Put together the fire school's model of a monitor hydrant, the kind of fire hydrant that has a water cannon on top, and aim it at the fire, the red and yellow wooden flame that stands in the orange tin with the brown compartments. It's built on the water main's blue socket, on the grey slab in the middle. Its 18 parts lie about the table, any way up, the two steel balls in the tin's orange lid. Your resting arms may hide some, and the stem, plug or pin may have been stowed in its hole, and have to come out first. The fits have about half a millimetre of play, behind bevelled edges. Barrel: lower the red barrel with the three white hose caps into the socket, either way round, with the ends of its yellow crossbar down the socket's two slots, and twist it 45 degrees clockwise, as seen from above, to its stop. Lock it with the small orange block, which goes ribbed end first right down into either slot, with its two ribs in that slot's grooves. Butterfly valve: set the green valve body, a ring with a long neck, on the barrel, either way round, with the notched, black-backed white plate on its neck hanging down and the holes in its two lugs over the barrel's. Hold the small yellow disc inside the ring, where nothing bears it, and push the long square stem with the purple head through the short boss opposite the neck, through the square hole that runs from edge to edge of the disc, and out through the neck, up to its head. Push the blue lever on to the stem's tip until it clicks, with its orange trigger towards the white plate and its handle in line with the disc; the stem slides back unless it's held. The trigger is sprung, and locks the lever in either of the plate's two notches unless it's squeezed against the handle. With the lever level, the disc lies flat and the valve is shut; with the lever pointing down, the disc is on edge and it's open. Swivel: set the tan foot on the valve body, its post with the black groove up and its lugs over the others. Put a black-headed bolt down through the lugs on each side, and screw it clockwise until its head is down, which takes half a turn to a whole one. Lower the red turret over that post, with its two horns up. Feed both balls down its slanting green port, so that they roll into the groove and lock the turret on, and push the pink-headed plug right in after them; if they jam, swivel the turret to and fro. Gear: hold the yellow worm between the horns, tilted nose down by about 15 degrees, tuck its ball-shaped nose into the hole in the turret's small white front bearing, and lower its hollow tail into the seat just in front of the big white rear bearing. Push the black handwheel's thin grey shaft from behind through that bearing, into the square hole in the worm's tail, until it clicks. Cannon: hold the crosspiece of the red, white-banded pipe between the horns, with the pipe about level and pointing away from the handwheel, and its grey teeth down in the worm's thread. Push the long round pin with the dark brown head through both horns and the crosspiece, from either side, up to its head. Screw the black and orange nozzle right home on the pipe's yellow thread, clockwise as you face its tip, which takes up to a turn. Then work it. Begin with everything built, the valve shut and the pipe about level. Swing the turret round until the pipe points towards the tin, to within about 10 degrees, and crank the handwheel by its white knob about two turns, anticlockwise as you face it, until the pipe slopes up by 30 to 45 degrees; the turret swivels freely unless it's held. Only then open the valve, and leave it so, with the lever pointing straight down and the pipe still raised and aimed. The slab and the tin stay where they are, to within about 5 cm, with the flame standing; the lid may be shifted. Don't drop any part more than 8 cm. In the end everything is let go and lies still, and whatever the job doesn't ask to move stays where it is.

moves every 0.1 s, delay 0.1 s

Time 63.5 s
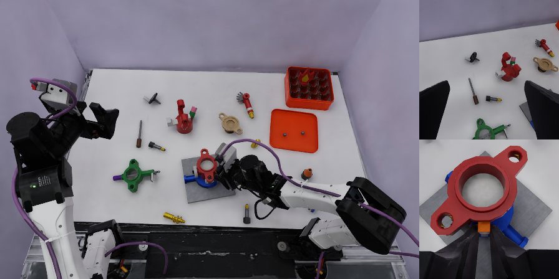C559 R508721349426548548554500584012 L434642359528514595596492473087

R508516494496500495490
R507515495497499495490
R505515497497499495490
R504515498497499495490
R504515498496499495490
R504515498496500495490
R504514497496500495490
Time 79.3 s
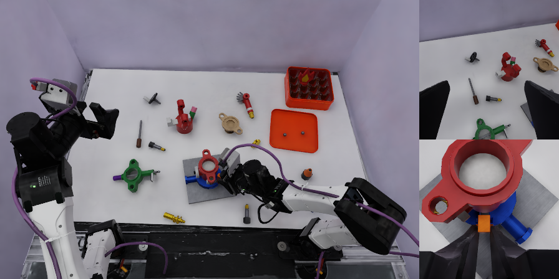C559 R511726347427550547555501583012 L434642359528514595596492473087

R496494503502499502490
R496495503502499502490
R496495503
R497496502
R497496502
R497496503
R497496503
R497496503
R497496502
R497496502
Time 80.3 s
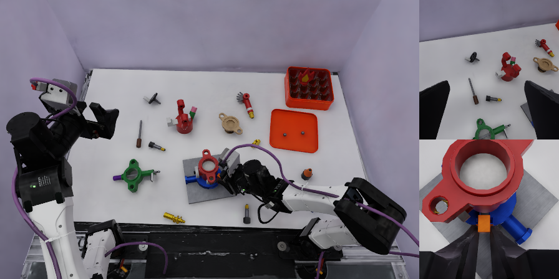C559 R511726347427550547555501584012 L434642359528514595596492473087

R497496502
R497496502
R498496502
R498496502
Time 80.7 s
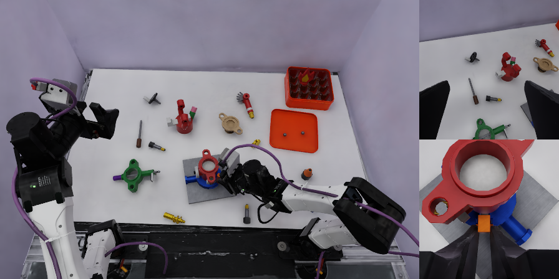C559 R511726347427550547555501584012 L434642359528514595596492473087

R498496501
R498496501
R498496501
R499496502
R498496501
R498497501
R498497501
R499497502
R499495501
R499494500501501502490
R499496499
R500499500
R499500499
R499502499
R499504499
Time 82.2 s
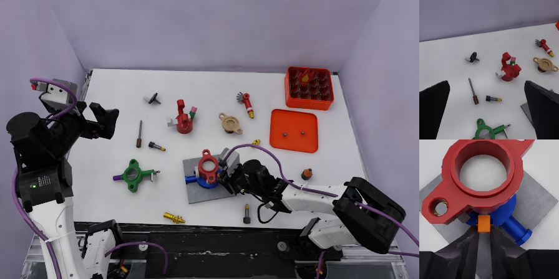C559 R511726347427550547555501584012 L434642359528514595596492473087

R500507499500500501490
R501507498
R502507497
R503507496
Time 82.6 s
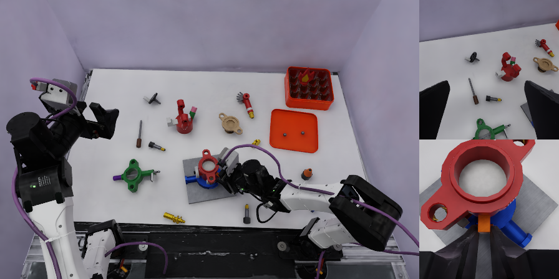C559 R510726348427548548555500584012 L434642359528514595596492473087

R504506496
R504506496
R504506496
R504506496
R504506496
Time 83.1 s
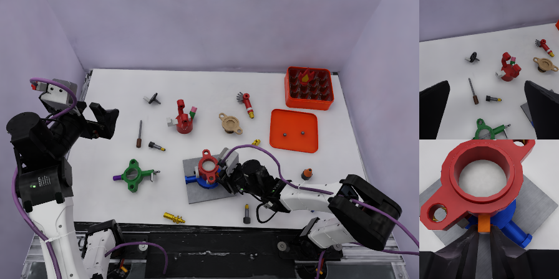C559 R510726348426548548555500584012 L434642359528514595596492473087

R503506496
R503506496
R503506496
R503506496
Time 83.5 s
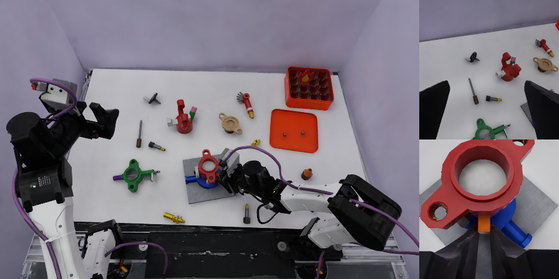C559 R510726348426547548555500584012 L434642359528514595596492473087

R503506496
R503506497
R503506497
R503505497
R503505497
R503505497
R503505497
R502505498
R502504498
R502504498
R502504498
R502504498
R502504498
R502504498
R502504498
R502504498
R502504498
R502504499
R503502498
R503501498498500498490
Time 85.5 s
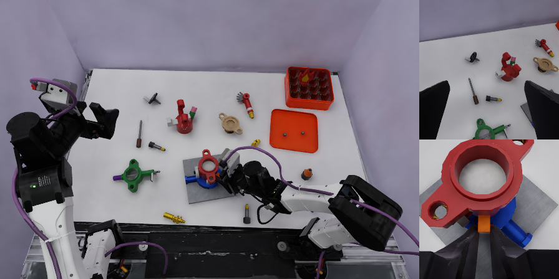C559 R510726348426547549555501583012 L434642359528514595596492473087

R501497498
R497494499
R496494501
R495494502
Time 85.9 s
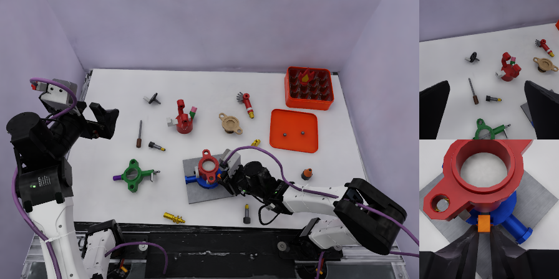C559 R513728346428551547555501583012 L434642359528514595596492473087

R488484507504499505490
R484476511507499509490
R484476512507499509490
R484476511507499509490
R484476511506499509490
R484476511506499509490
R484476511506499509490
R485477511506499508490
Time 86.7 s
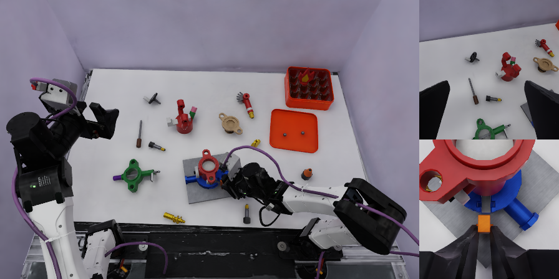C559 R514731344431557545555501583012 L434642359528514595596492473087

R486478511506500508490
R489480510506500507490
R492485508505501506490
R493487507505501505490
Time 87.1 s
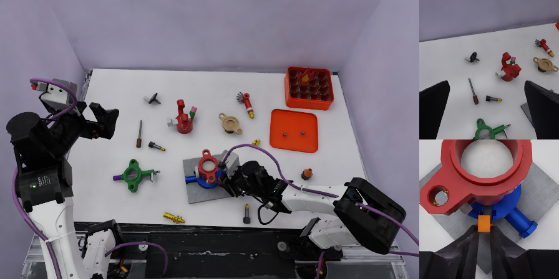C559 R512729345429555545555502584012 L434642359528514595596492473087

R494487506505501505490
R494488506504500505490
R494488506504500505490
R494488506504500505490
R494488506504500505490
R494488506504500505490
R494488506504500505490
R494489506504500504490
R495489505504500504490
R495490505504500504490
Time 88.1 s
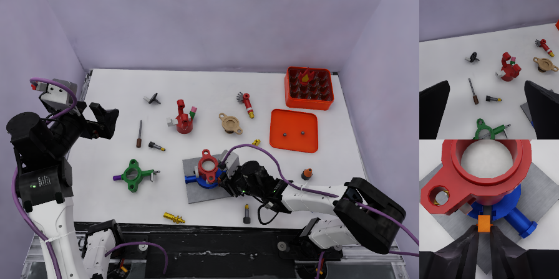C559 R512728345429554545555502584012 L434642359528514595596492473087

R496491505503500504490
R496491504503500503490
R496492504503500503490
R496492503503500503490
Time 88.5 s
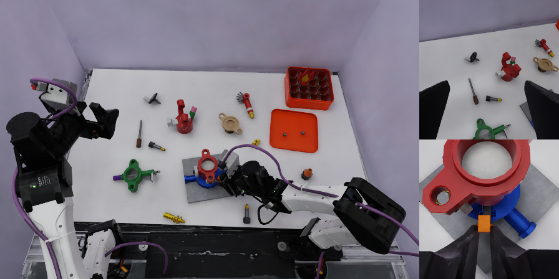C559 R512728346428553546555502584012 L434642359528514595596492473087

R496492504503500503490
R497492504502500503490
R497493504502501502490
R497493503502500502490
R497493503502500502490
R497493503502501502490
R497493503502500502490
R497493503502500502490
R497493503502500502490
R497493503502500502490
R497494503502500502490
R497493503502500502490
R496492505502501502490
R494491506503501503490
R493491507503501503490
R490490507503501503490
R491490507503501503490
R491490507503501503490
R491492507503501503490
R491493507503501503490
R491495507503501503490
R492497506502501503490
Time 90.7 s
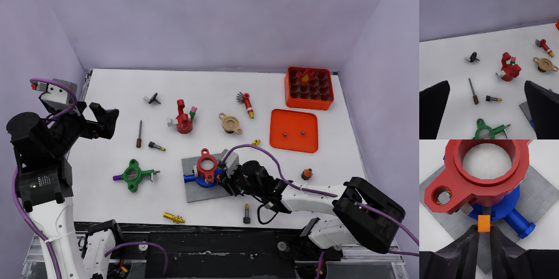C559 R511727346428552546555501584012 L434642359528514595596492473087

R493500505
R495503504501501501490
R496503503
R497504502
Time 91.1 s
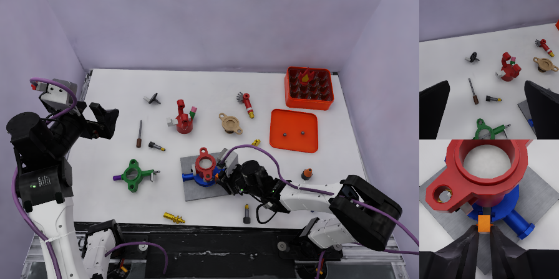C559 R509726348426548548555501584012 L434642359528514595596492473087

R502512498497501496490
R510526492493501491490
R511526492493501491490
R511526492493501491490
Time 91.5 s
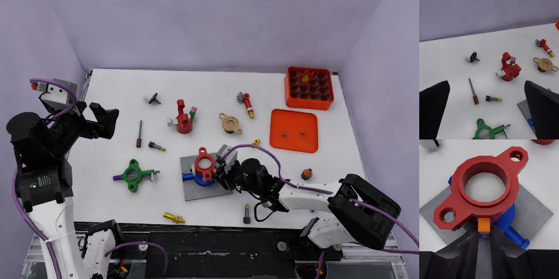C559 R506721350424541550555500584012 L434642359528514595596492473087

R510526492493501491490
R510525491493500491490
R510524491493500492490
R510523491493500492490
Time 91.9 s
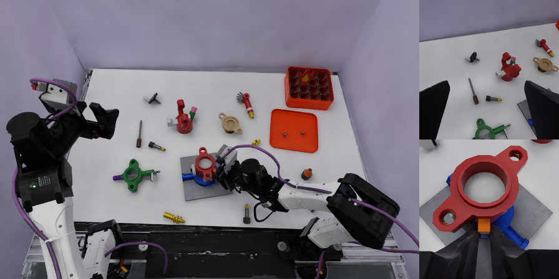C559 R506722350424541551556500583012 L434642359528514595596492473087

R510521491493500492490
R509519491494500493490
R508516492495499494490
R506512494496499496490
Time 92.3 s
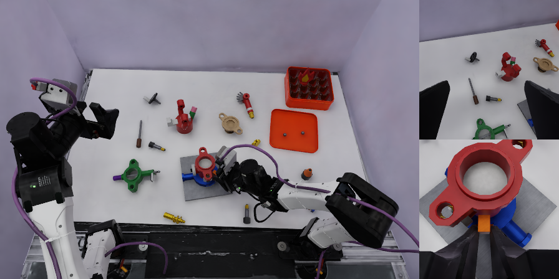C559 R507725349426545550556500583012 L434642359528514595596492473087

R505508496498500497490
R504506498
R503504498
R503504498
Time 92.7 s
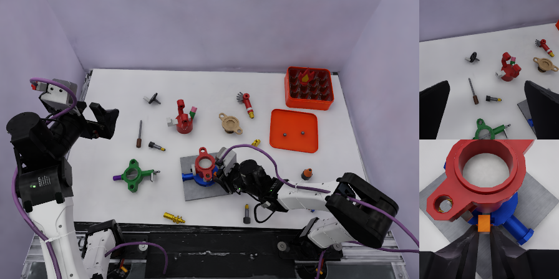C559 R508726349427548549556501583012 L434642359528514595596492473087

R503504498
R503504498
R503504498
R503504498
R503504498
R502504498
R502504498
R502504498
R502504498
R503501499
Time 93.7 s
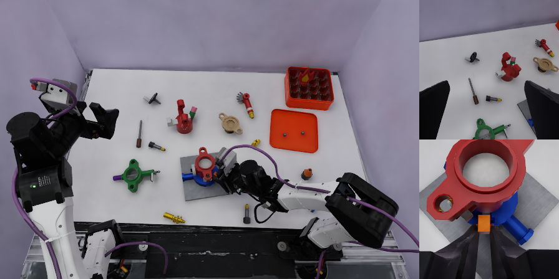C559 R508726348427548549556501583012 L434642359528514595596492473087

R503499499
R501498500498501498490
R499496502498501497490
R493490506
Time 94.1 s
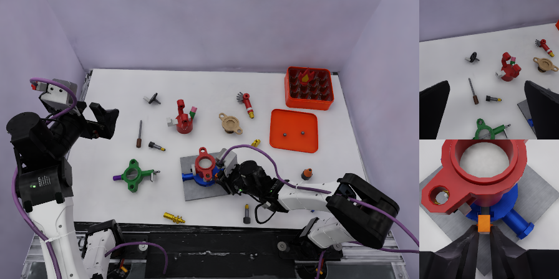C559 R510729347429552548556500583012 L434642359528514595596492473087

R485480511503500504490
R479474515504500506490
R479474515505500507490
R480475514505500507490
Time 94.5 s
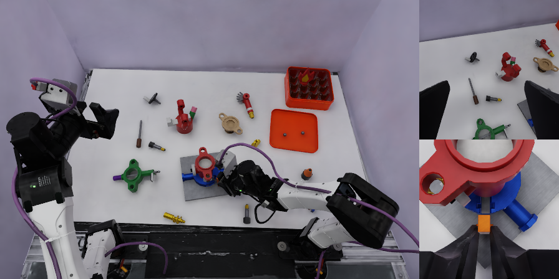C559 R511731346432557546556501583012 L434642359528514595596492473087

R483477512505500507490
R484476512505501507490
R483476513505501507490
R483475513505501507490
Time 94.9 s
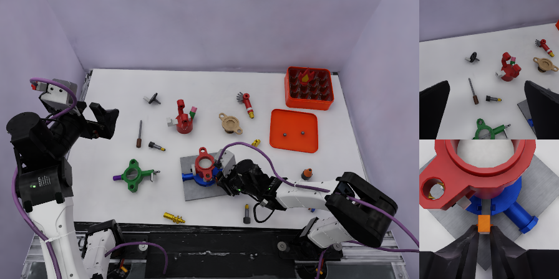C559 R510730347432557546556501583012 L434642359528514595596492473087

R485478512505500507490
R489482509504500506490
R489482509505500507490
R489483509505500507490
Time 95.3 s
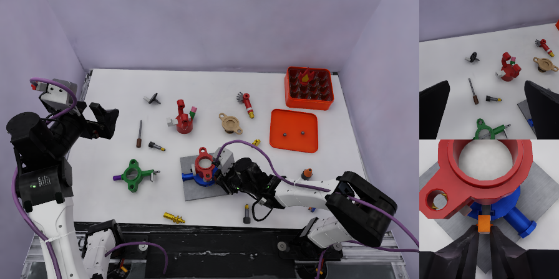C559 R509729348432557546556501583012 L434642359528514595596492473087

R489483509505500507490
R489483509505500507490
R489483509505500507490
R490483508505500507490
R490483508505500506490
R490483508505500506490
R490483508505500506490
R490484508505500506490
R490484508505500506490
R490484508505500506490
R490484508505500506490
R490484508505500506490
R490484508505500506490
R491484508505500506490
R491484507505500506490
R491484507505500506490
R491484507505500506490
R491484507505500506490
R491484507505500506490
R491484507505500506490
R491485507504500506490
R491485507504500506490
R491485507504500506490
R491485507504500506490
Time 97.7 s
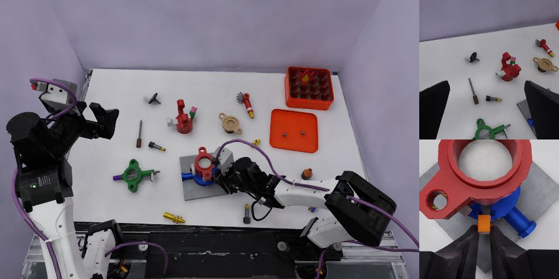C559 R509729348432557546556501583012 L434642359528514595596492473087

R492485507504500506490
R492485507504500506490
R492485507504500506490
R492485506504500506490
R492486506504500505490
R492486506504500505490
R493487506504500505490
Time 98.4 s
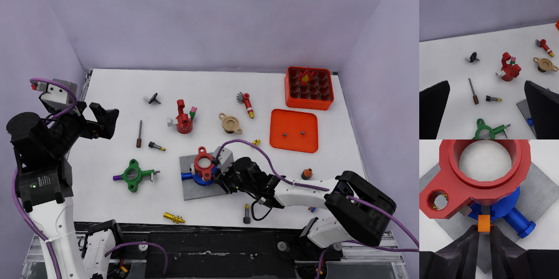C559 R509729348431556546556501583012 L434642359528514595596492473087

R493487506504500505490
R493488505503500504490
R494489504503500504490
R495491503502500503490
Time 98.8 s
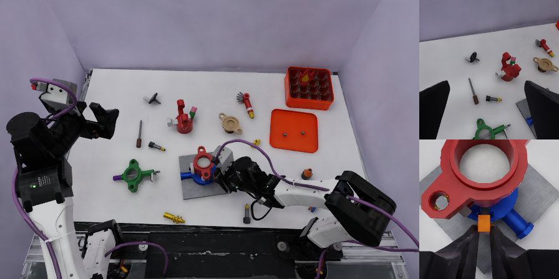C559 R506724350429551549557501582012 L434642359528514595596492473087

R510516493496500495490
R511517492496500494490
R511517492496500494490
R509516494497500495490
R506515496497501496490
R505515496497501496490
R503515497497501496490
R503515497497500496490
R503515497497500496490
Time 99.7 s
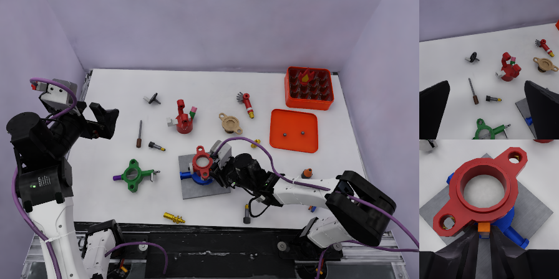C559 R504721352427546550557501582012 L434642359528514595596492473087

R503516497498500496490
R503517497498500496490
R503519497497500496490
R504520496497500496490
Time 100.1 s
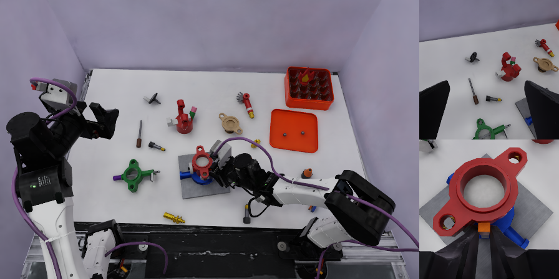C559 R503721352427546550557501582012 L434642359528514595596492473087

R505523495497500495490
R506525495496500495490
R507525494496500494490
R507523494496500494490
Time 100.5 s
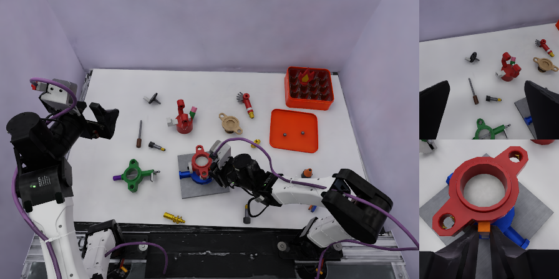C559 R503722353426545551557501582012 L434642359528514595596492473087

R508522494496500494490
R508522494496500494490
R508522493496500494490
R508522493496500494490
R508522494496500494490
R508522493496500494490
R508522494496500494490
R508522493496500494490
R508522493496500494490
R508521494496500494490
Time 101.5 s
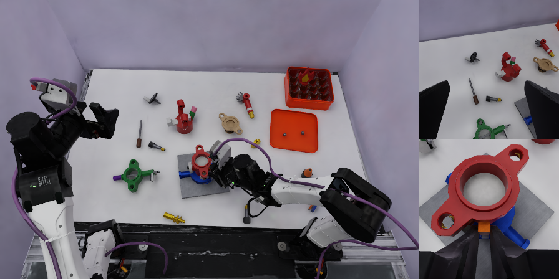C559 R503723353427545551557501582012 L434642359528514595596492473087

R507518494496500495490
R507515494496500495490
R507512494497500496490
R506510495497500496490
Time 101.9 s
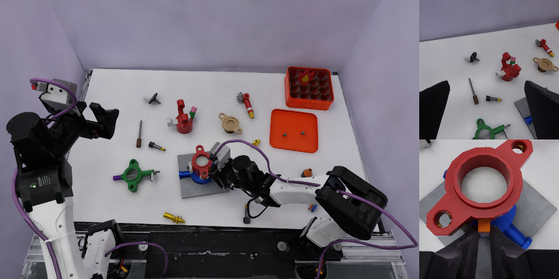C559 R503725352427546550557500582012 L434642359528514595596492473087

R506508495497500496490
R504506497498500497490
R503504497
R503504498
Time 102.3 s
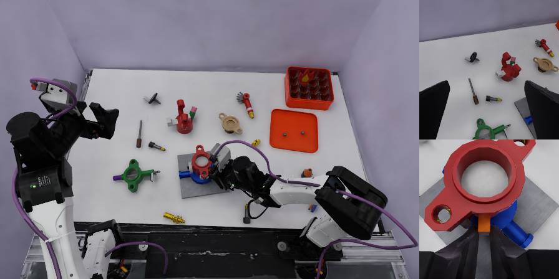C559 R504726352428548550557500582012 L434642359528514595596492473087

R503504498
R503504498
R503504497
R503504498
R503504498
R502504499
R502504499
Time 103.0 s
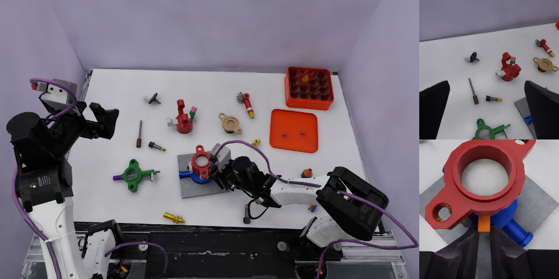C559 R504726351428548550557500582012 L434642359528514595596492473087

R501504499
R501504499
R501504499
R501504499
R501504499
R501503499
R501503499
R501503499
R501503499
R501502499
R501502499
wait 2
R502500499
R503497499499500498490
R501496500
R498495501
R496494503
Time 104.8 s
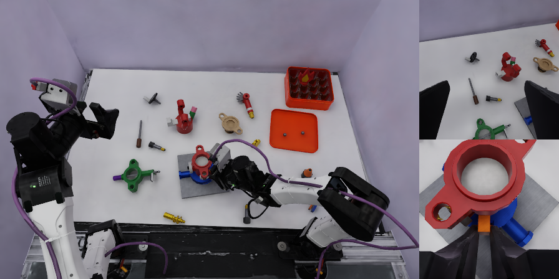C559 R504726351429550549557500582012 L434642359528514595596492473087

R495494504
R496494503
R496494503
R496494503
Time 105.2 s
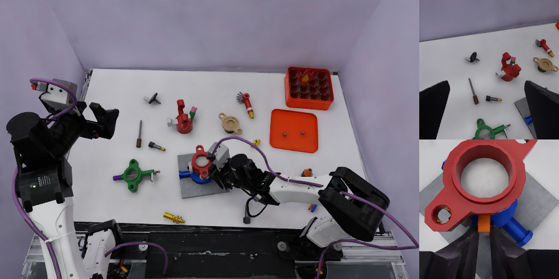C559 R504726351430553548557501582012 L434642359528514595596492473087

R496494503
R496494503
R496494503
R496495503
R496494503
R496495503
R497495503
R497495503
R497495502
R497495502
R498495502
R498495502
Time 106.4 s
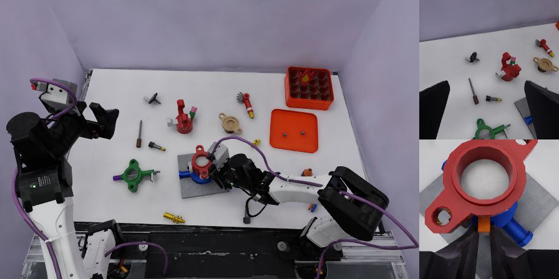C559 R504726352430553549557500582012 L434642359528514595596492473087

R498495502
R498495502
R498495502
R498496502
R498496502
R498496502
R498496502
R498496501
R498496501
R499497501
R499497501
R499498501
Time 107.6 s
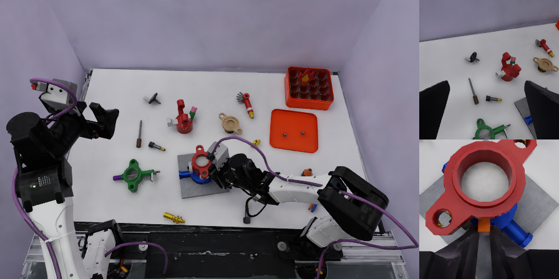C559 R504726352430552549557500582012 L434642359528514595596492473087

hold
hold
R500499500497500497490
R501499500495500493490
R501499500492500489490
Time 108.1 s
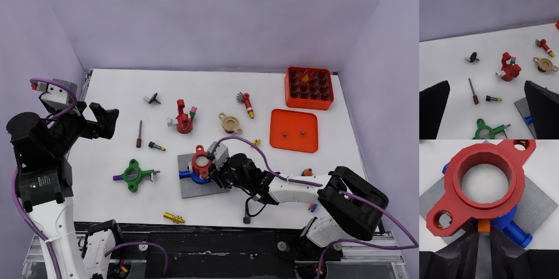C559 R503725352430552549557500582012 L434642359528514595596492473087

R503502498491500487490
R503501498491500486490
R503502498491500486490
R508505495489500484490
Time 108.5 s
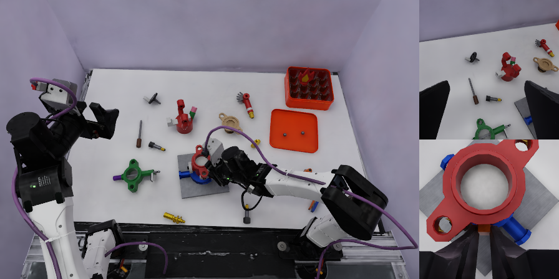C559 R503725352436562545557500582012 L434642359528514595596492473087

R512509492488500481490
R512509492488500482490
R512509492489500482490
R512508492489500482490
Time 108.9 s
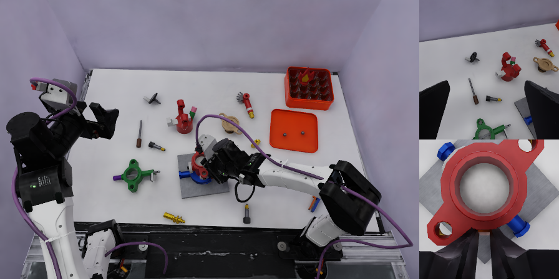C559 R504724352446575537557500582012 L434642359528514595596492473087

R512507492489500482490
R512507492489500482490
R512506492489500483490
R508504494491500485490
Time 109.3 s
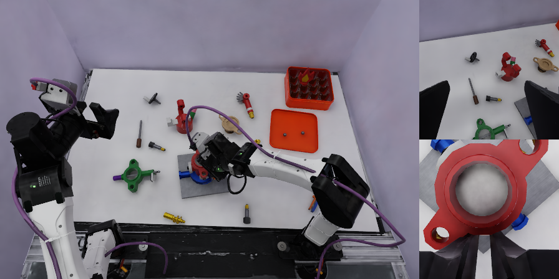C559 R505724352457585531557499582012 L434642359528514595596492473087

R504503495492500488490
R501503496494500491490
R499503497496500494490
R499503497497500497490
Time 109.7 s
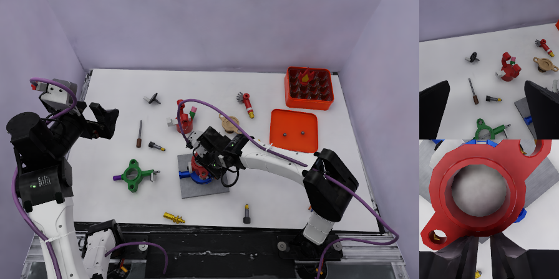C559 R506724352466591525557498582012 L434642359528514595596492473087

R498503498
R497504498
R497506498
R497508498
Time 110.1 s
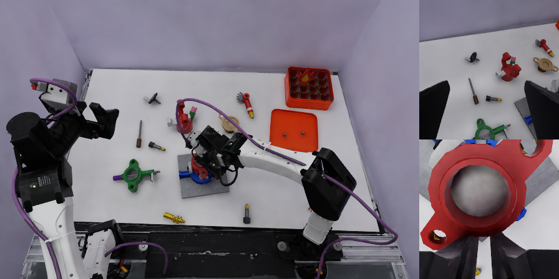C559 R506724352468591525557498582012 L434642359528514595596492473087

R497510498
R498512498
R499514498
R499513498
R499513498
R499513498
R499513498
R499513498
R499512498
R498511498
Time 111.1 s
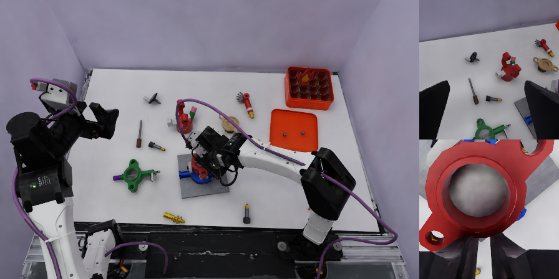C559 R506724352469592525557497582012 L434642359528514595596492473087

R498511498
R498511498
R498511498
R498510498
R498510498
R498510498
R498510498
R498510498
R498510498
R500507498499500499490
R501504498
R500501498
R500498499500500500490
R499498496
R498499493499499501490
R498499492
R498499493
R498499493
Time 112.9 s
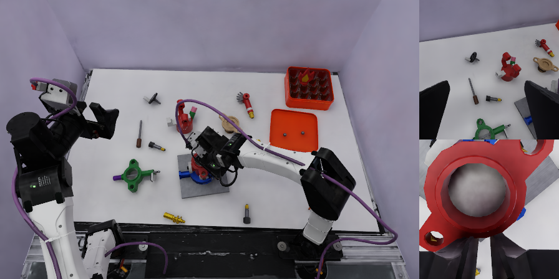C559 R506724352469592525557497582012 L434642359528514595596492473087

R498499493
R498499493
R498499493
R498499493
R498499493
R498499493
R498499494
R498499494
R499499494
